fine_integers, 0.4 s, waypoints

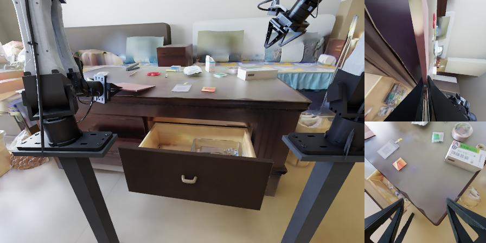R 366 -282 190, 45 33 -83, 58 -82 -1, 83. L 353 324 34, 85 -47 -25, 21 -14 97, 6. Camera -315 8 225, 89 7 -46, 6 -100 -3
36623,-28219,19040,-27034,-8558,-8272,8272,35323,32362,3388,16385,9402,7553,611

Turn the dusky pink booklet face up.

36553,-28243,18943,-27061,-8557,-8236,8304,37655,32653,14294,15799,11036,8092,0
